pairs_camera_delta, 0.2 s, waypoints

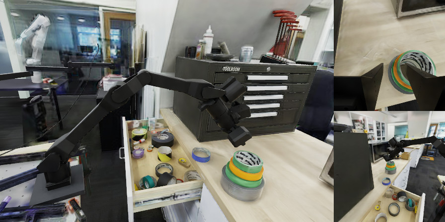R 263 104 602, 63 71 33, 6 37 -93, 40. Camera 459, 5 -94 -35

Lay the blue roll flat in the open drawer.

position x=-8 y=-10 z=+3 rotation rx=-0.8 ry=+0.2 rz=-0.2 grip=+1
